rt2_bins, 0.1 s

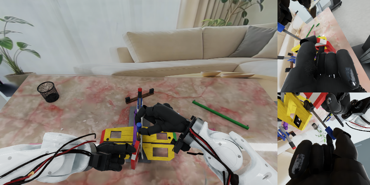R 334 -14 285, -35 93 -9, -94 -35 3, 12, tips 7 -144 184, 13 -155 178, -26 -133 97, -14 -131 88, 7 -125 77. L 292 0 190, 11 -99 1, 1 -1 -100, 27, tips -43 131 192, -35 153 185, -41 124 94, -31 126 85, -12 122 85. Camera 96 -12 689, 68 -1 -73, 0 -100 1

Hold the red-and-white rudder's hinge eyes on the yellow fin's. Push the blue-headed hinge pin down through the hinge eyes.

0 128 128 128 128 128 128 255 128 128 128 128 128 128 128 128 128 128 128 128 128 128 128 128 128 128 128 128 128 219 128 128 128 128 128 128 128 128 128 128 128 128 128 128 128
